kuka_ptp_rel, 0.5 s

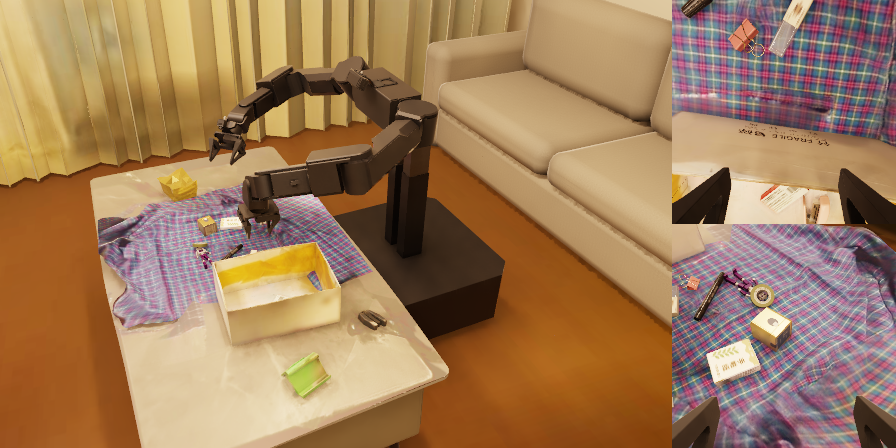R joints -53 61 64 -97 -71 13 26, 611 -229 183, 60 62 -50, 72 -70 0, 76. L joints 94 -37 -107 69 77 -54 -60, 629 217 169, 4 -9 -100, -100 -4 -3, 61. Torso joints 239. Base. Camera 1034 1644 1200, -34 -75 -56, -91 42 0

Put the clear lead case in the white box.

R: GRIP(76.9)
L: PTP_REL {A1 -6.79, A2 15.66, A3 3.57, A4 -8.40, A5 -20.27, A6 -13.60, A7 9.66}
L: GRIP(44.3)
SET_base({forward 0.0, left 0.0, turn_left -0.33})
